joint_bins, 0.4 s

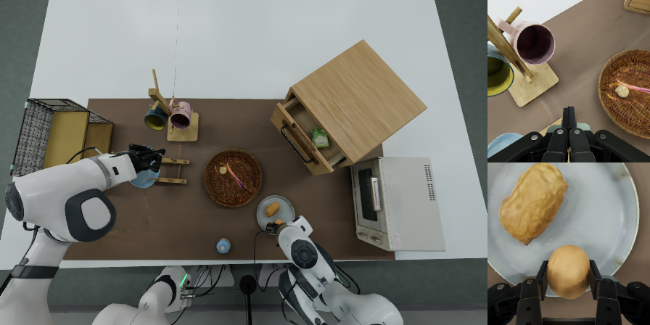R joints 38 -17 0 -157 0 139 49, 302 -152 46, 1 -1 -100, -18 -98 0, 45. L joints -20 -11 13 -125 -24 140 49, 603 304 276, 46 -35 -82, -61 -79 0, 0. Camera 465 13 868, 16 -1 -99, -1 -100 1

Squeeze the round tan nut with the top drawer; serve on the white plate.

128 134 128 126 128 136 128 16 129 129 127 129 128 128 127 0
